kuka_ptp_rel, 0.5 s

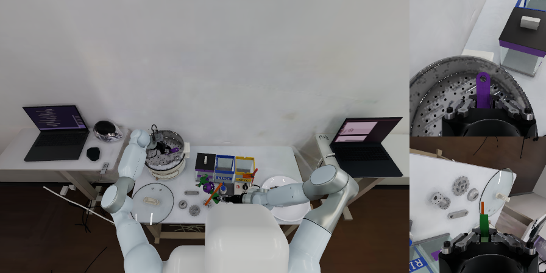R joints 54 56 -131 115 -29 -12 21, 413 -10 213, 29 77 -57, -29 63 72, 14. L joints -10 -54 30 -42 -4 15 70, 730 273 227, 34 -40 -85, -92 -33 -21, 26. Camera -68 36 1339, 64 1 -77, 1 -100 -1

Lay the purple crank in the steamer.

R: GRIP(0.0)
L: PTP_REL {A1 1.85, A2 -2.82, A3 3.50, A4 2.45, A5 3.27, A6 -2.41, A7 -4.21}
L: GRIP(38.7)
